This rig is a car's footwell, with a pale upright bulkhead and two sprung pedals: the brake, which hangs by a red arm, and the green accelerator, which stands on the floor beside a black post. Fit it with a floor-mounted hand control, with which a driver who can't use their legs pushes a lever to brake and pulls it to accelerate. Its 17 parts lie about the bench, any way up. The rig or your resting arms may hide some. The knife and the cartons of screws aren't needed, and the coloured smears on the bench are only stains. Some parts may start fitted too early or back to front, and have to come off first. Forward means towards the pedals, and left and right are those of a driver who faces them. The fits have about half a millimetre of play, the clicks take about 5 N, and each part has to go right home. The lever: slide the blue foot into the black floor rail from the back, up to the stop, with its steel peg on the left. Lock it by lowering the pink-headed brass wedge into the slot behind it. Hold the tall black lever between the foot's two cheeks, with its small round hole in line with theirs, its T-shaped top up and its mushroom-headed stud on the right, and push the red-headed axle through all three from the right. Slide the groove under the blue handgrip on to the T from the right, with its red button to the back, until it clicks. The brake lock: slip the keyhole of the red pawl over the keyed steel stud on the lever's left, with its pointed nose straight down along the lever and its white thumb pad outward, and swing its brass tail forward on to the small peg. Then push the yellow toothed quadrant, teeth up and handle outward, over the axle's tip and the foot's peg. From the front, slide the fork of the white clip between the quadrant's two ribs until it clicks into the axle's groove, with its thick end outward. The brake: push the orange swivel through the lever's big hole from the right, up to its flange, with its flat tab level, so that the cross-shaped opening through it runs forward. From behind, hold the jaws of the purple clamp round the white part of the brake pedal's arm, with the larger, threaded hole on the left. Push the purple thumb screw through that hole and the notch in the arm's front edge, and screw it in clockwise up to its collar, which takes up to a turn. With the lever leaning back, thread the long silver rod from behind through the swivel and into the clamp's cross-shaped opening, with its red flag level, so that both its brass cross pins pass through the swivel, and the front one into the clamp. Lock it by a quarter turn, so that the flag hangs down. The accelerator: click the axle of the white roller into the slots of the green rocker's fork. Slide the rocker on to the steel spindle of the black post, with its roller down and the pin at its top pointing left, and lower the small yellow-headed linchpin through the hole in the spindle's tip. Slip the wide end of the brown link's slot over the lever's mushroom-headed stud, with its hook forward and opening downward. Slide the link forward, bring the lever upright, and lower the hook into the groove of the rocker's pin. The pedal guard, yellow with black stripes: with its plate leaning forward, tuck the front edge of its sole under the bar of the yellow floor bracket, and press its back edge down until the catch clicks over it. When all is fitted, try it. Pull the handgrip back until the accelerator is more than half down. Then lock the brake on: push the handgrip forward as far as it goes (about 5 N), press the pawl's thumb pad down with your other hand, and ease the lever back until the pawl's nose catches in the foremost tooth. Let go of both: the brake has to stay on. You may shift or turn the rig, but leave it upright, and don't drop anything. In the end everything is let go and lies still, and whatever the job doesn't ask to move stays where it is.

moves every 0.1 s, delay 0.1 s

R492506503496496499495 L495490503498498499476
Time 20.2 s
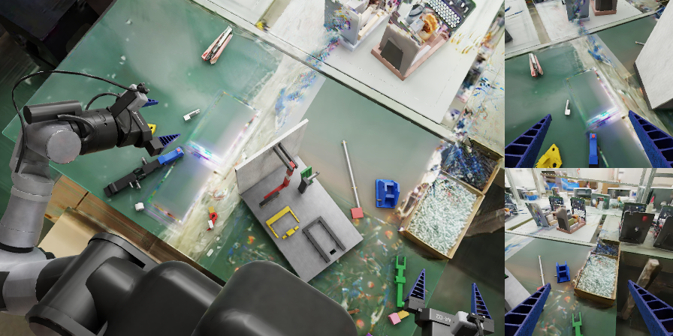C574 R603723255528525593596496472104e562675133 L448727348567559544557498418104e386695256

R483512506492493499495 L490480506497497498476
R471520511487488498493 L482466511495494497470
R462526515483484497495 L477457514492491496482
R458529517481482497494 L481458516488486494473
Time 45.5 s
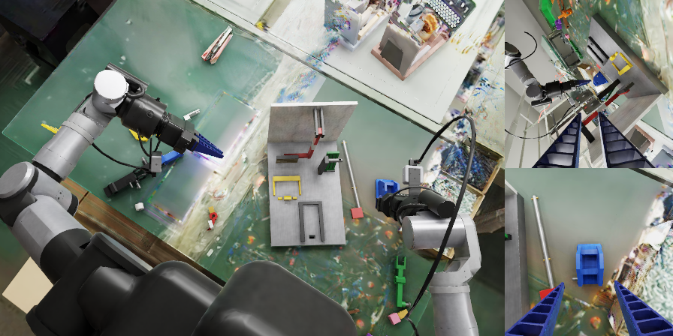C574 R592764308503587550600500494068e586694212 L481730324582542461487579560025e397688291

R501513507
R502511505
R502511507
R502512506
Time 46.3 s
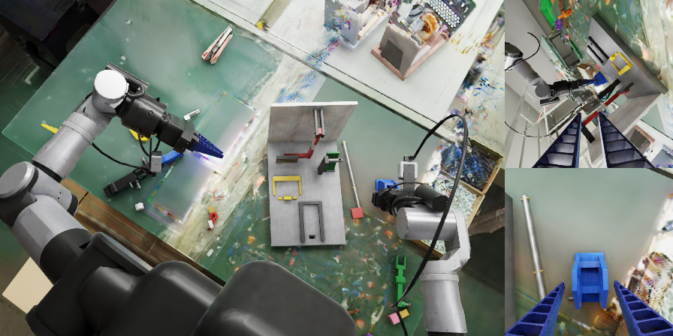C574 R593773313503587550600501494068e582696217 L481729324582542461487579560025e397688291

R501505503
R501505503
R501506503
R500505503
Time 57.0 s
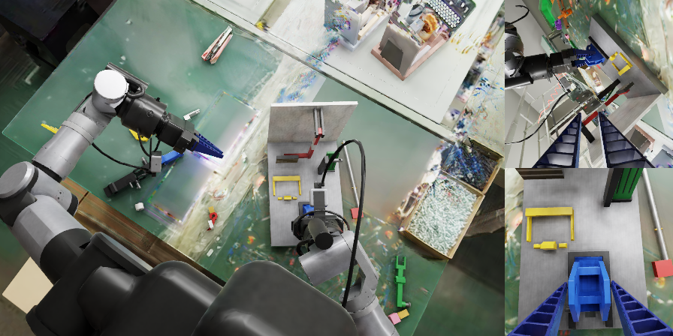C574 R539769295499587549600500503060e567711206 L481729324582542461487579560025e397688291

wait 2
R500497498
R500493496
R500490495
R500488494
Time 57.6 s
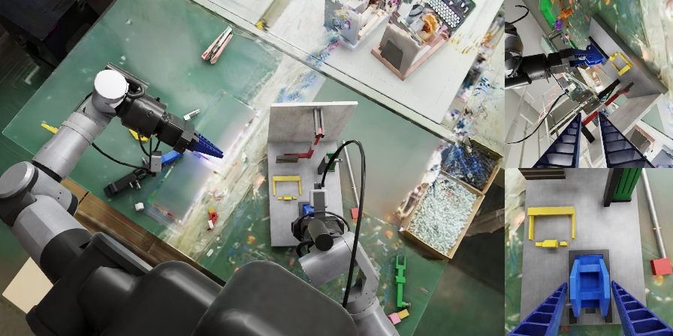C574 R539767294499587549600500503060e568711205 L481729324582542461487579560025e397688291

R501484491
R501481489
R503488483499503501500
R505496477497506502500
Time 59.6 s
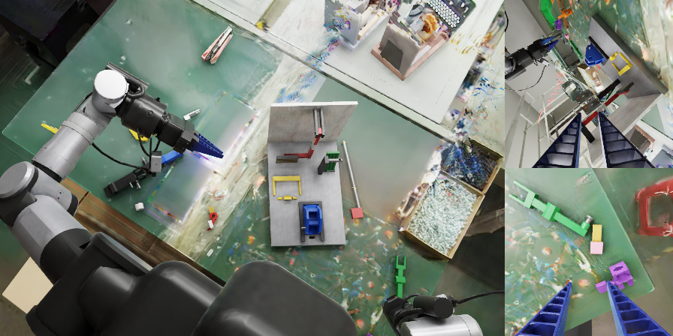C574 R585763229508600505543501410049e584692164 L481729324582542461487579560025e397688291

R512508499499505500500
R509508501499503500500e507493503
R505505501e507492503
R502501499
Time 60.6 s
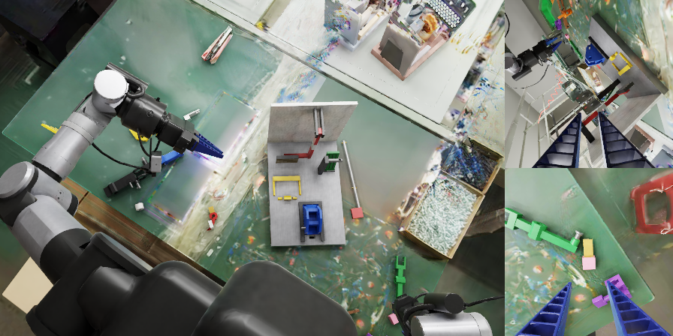C574 R590770229508600503538500408049e585691165 L481729324582542461487579560025e397688291

R501513500501499500500
R502514501
R500514498
R500508500
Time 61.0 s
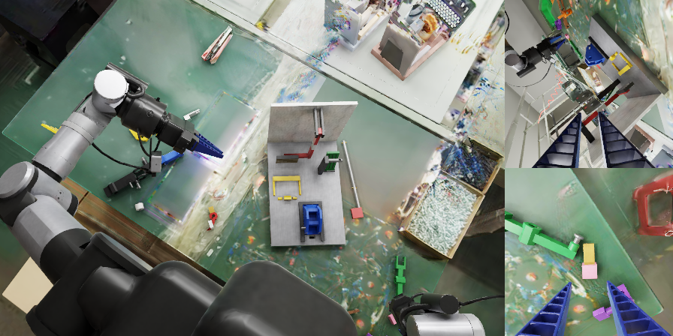C574 R590775229508600504539501408049e584693165 L481729324582542461487579560025e397688291

R501507500
R501508500
R501508500
R501506500
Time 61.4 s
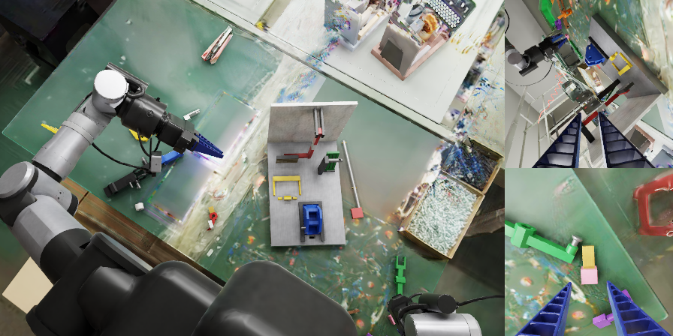C574 R590778229508600504539501408049e583694165 L481729324582542461487579560025e397688291

R501506501
R501507501
R501506501
R500503500500500500460
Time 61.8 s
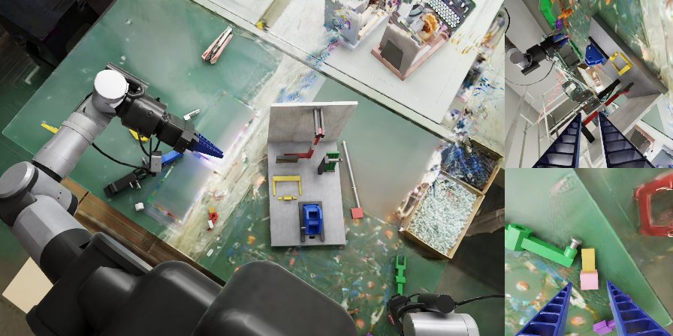C574 R590780229508600504539501408049e582695165 L481729324582542461487579560025e397688291

R500501501500500500460
R500501501500500500466
R500501500500500500479
R500501500500500500479
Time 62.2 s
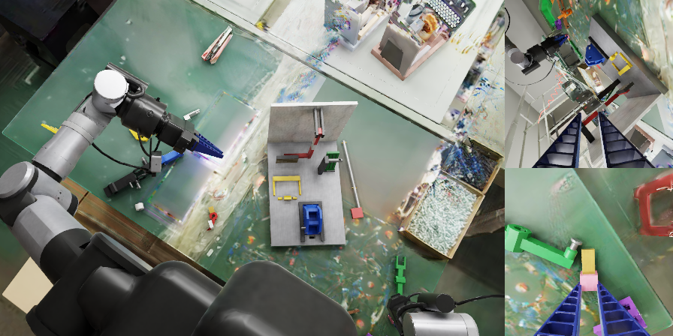C574 R590780229508600504539501408022e582694166 L481729324582542461487579560025e397688291

R500501500500500500479
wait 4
R500489500 L504499494503504497500
R499477501 L509499489507508494500
R496472503500503501490 L516499481511514490505
R493475504499505503490 L520498475514518488505
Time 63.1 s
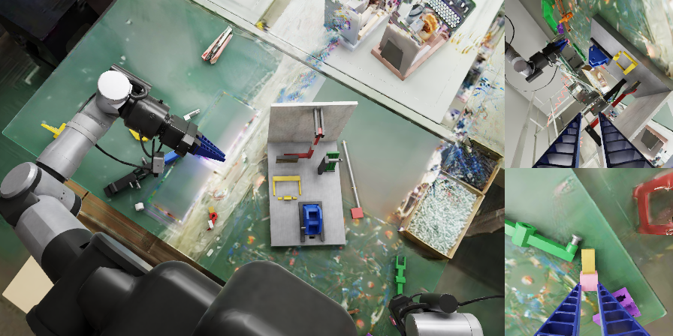C574 R589774229506600503537501407022e584693166 L484729319580540456502573568027e399690291

R484477507497510507490 L522497474516519487500
R476477510496515510490 L522497473516520486500
R468477513495519512490e510498521 L522497472516520486500
R466477513493521513490e512495522 L522497473516520486500
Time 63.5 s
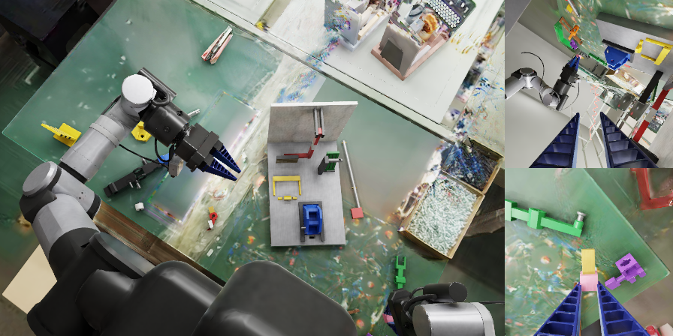C574 R578764232491600498515499401022e585694171 L492728308573536442536551578029e407695293

R466477512493521514490 L522497472516520486500e517502511
R464477513493522515490 L523497473516520486500e516499512
R464477513493522515490e505498511 L521498473516520487500
R464477514494522514490e507493506 L522498472516520487500
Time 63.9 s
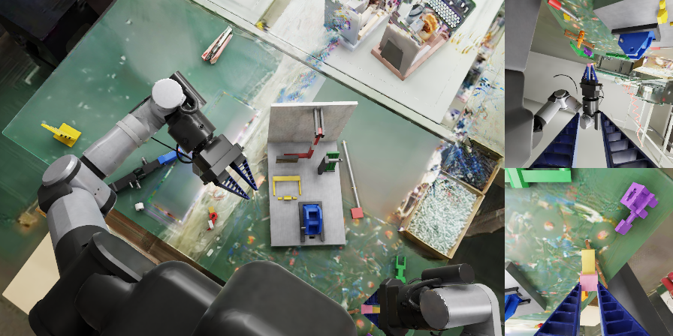C574 R562755238467594494483488402022e587695178 L501727297562537431566522572029e415697297

R465478512493522513490 L522497472517520486500
R463478512493522514490 L522496472517521486500
R463477512494522515490e501497495 L522497472517521486500e522496513
R464477512494521515490e503493491 L523497472516520486500e522494513
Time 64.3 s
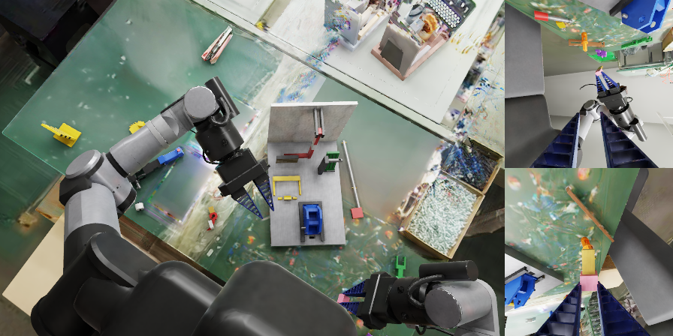C574 R547745244446584500456472415022e587695178 L510726285549544424586490550029e424698300

R471482508494517511490 L521498472516520487500
R474485506495514510490 L522498472517521486500
R480488505497511508490 L522497472517521486500
R485491505498508505490 L522496472516520486500
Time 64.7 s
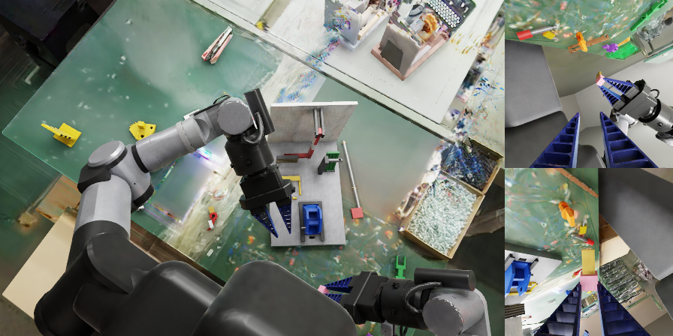C574 R536739247435576508443458429022e586695175 L518726274536554424591463517029e435696304

R489492504499506504490 L521496472516520486500e528490509
R491494502499504504490 L521497473516520487500e528488510
R495497501 L518500476514517489500
R498498500e503497499 L516501477511514491500
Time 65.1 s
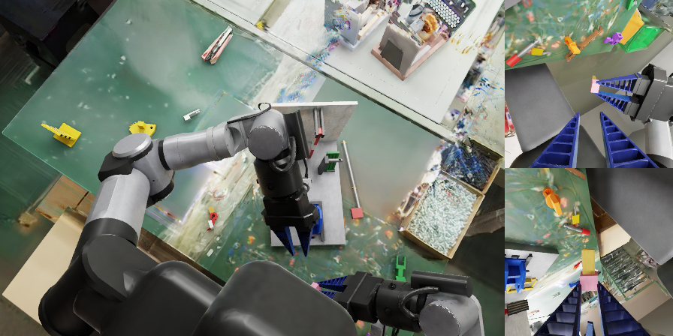C574 R533737248432573511441454434022e585695174 L527725263527564428582446483029e446694306

Re503496499 L512506481507509494500
L510508483504505496500
L506509487502502498500
L504507488
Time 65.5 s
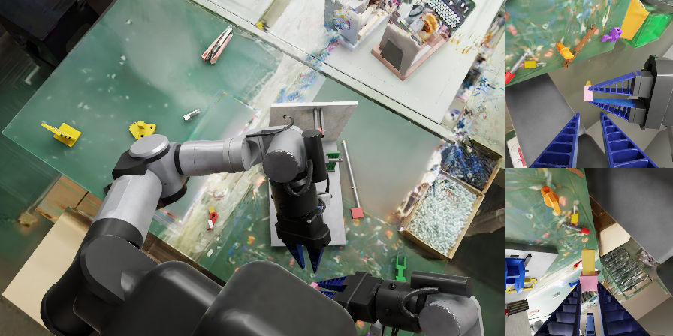C574 R533737248432572511441454434022e586695173 L531728257525568431577443472029e452695305

L502504493
L500501497
hold
hold
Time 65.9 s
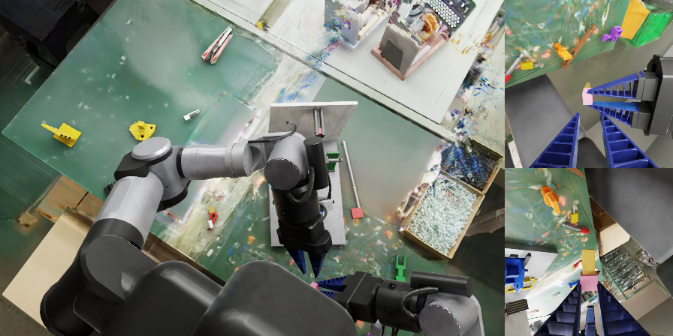C574 R533737248432572511441454434022e586695173 L531729255525568431577442471029e452696304

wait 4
L502508492
L504513487
L502510489
L502508492
L502509492
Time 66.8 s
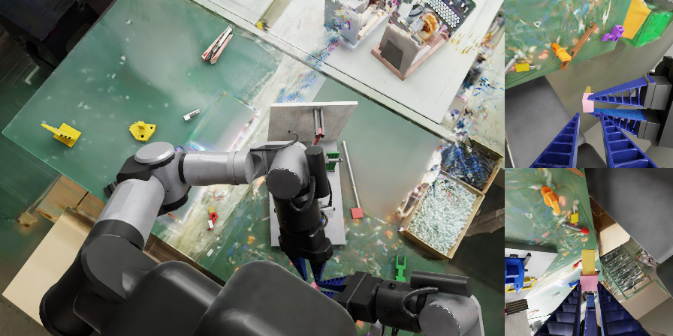C574 R533737248432572511441454434022e586695173 L532733251526568431577442471029e453698302

L501508491
L501505495
L501504496
L502504496
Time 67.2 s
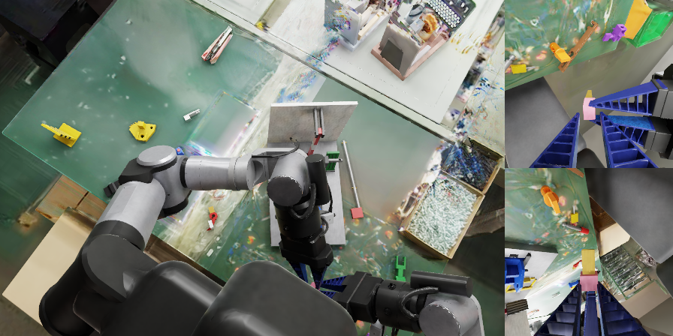C574 R533737248432572511441454434022e586695173 L533736249525568431577442471029e453699301

L501504496
L501504496
L501504496
L501503496
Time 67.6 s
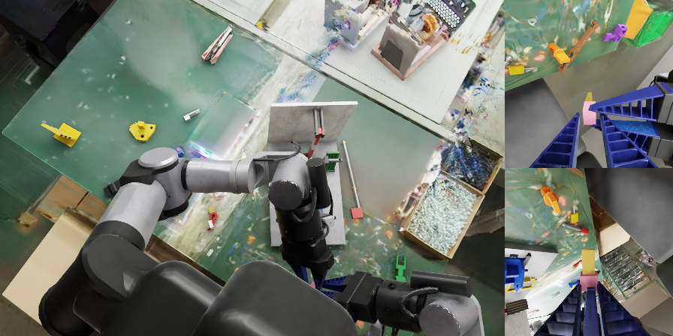C574 R533737248432572511441454434022e586695173 L533737247525568431576442471029e453700300

L501503497
L501502498500500500471
L500501500500500500471
L500501500500500500484
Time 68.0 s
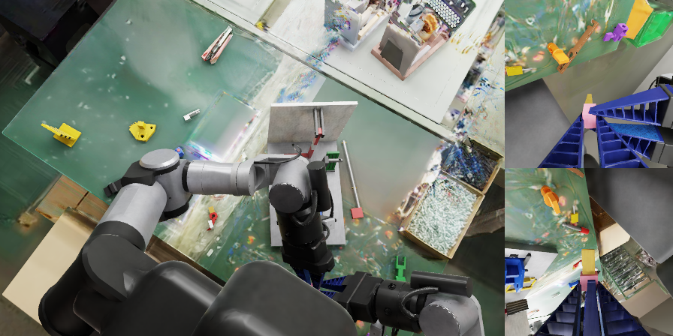C574 R533737248432573511441454434022e586695173 L533738246525568431576442471016e454700300

L500501500500500500484
L500500500500500500484
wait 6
R500500500500500500514
R500500500500500500513
R500500500500500500510
hold
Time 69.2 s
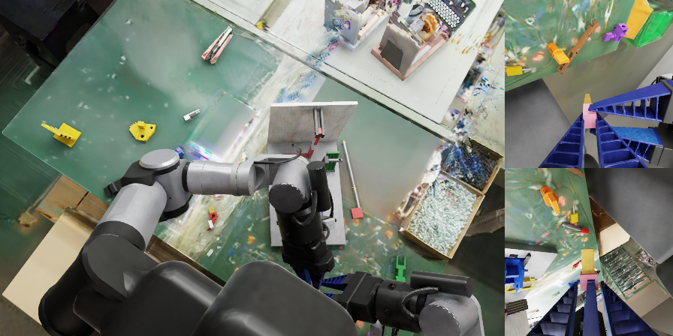C574 R533737248432572511441454434033e586695173 L533738246525568431576442471016e454700300

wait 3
R502498500
R504496500
R507494499
R509493499
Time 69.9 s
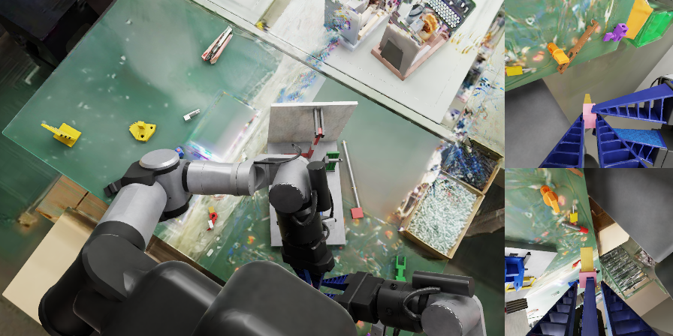C574 R533735248432572510441454434033e586694173 L533738246525568431576442471016e454700300

R511491499
R513488499
R514487499
R514488499
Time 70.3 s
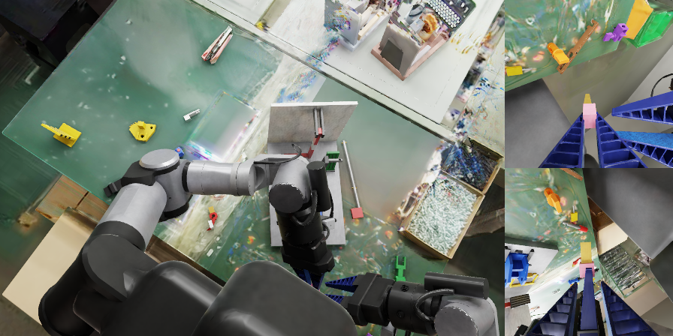C574 R538730247432572510441454434033e588691172 L533738246525568431576442471016e453700300

R519494504505501497500 L501499503500495503490
R524501509509502494500 L501497505501490505490
R536505514513504492500e500491483 L501496510503484508490
R545505517518504490500e497492480 L502495513503479511490
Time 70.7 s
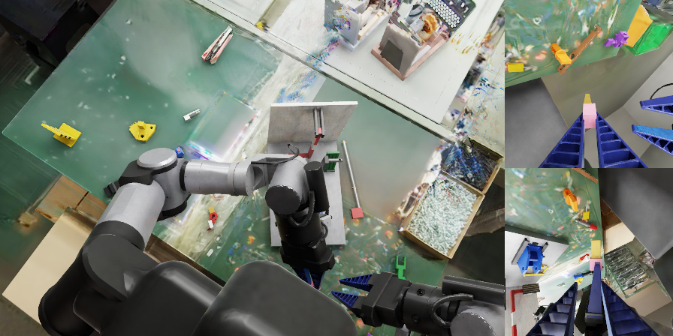C574 R548729250437575521437467429033e588689169 L534737248529571436585450482016e452700301

R549506517519505489500 L503496514503477511490
R548505517518505490500 L503497514503477511490
R541505515515505492500 L502499514503477512490
R534504512513504493500 L502500515503477512490
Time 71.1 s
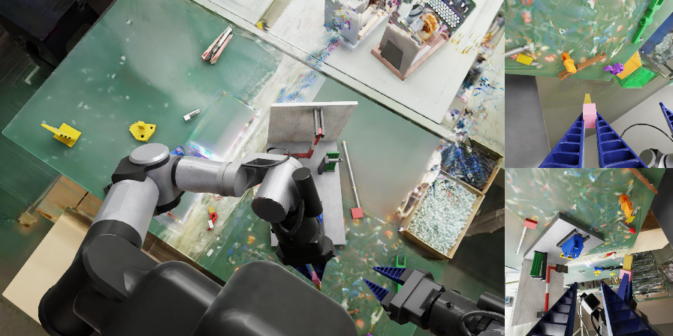C574 R567731257451575544431497428033e586689163 L535737255535580452593467514016e449698303

R525503509510503495500 L502501515503477512490
R520503507507503496500 L502502514504477512490
R515502505505502497500 L502503513504478512490
R513502503504501497500 L502504513503478512490e517499497
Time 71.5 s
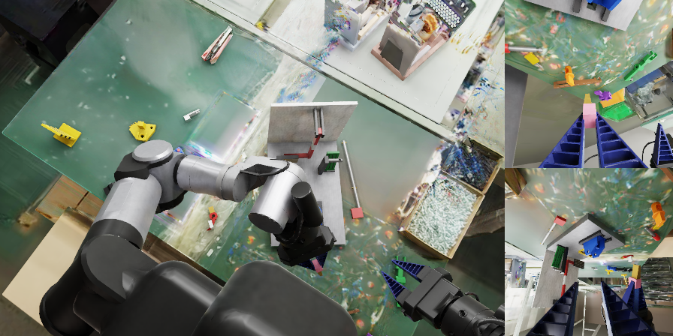C574 R575732260457572554429511430033e583691161 L536738261534589469587483545016e453697303

R508501502 L503507514503477513490e518498497
R503501500 L503508514503477513490
L503509514503477512490
L503511514503477512490
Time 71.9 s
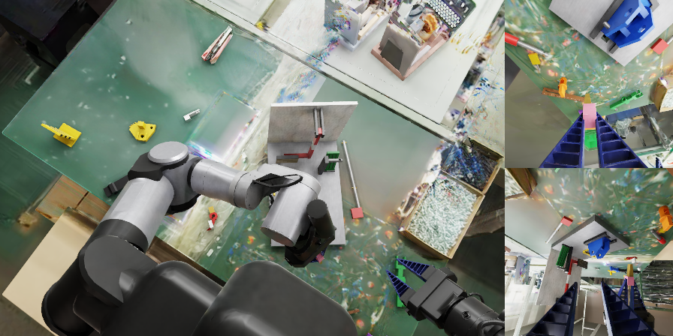C574 R576732261458572556429513431033e582691161 L537742267525595483568495573016e461695302

L502513514503477513490e522485503
L502513515503476513490e523482504
L503514518504477513490
L503516515504477513490
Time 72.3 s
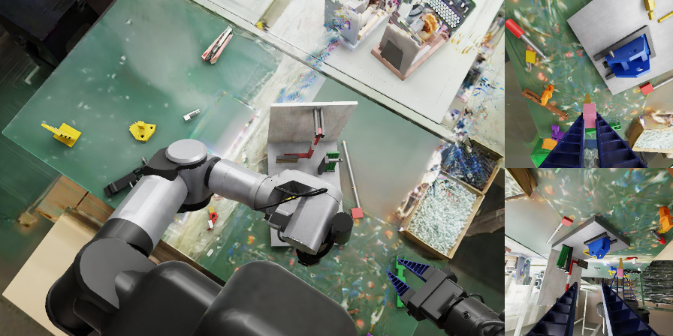C574 R577732261459572556429513431033e582691161 L538747273510599494538502592016e470691301

L502518515503477513490
L501519515503477513490e524485495
L501521513503481511490e520484497
L502521512503486508490
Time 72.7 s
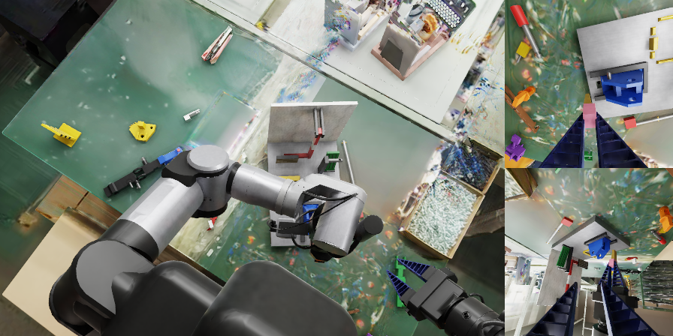C574 R577732261459572556429513431033e582691161 L539755279494600499507501600016e478689297

L500521507501491505490
L500519505501495502490
L500515502e504493502
L499513500e504490504
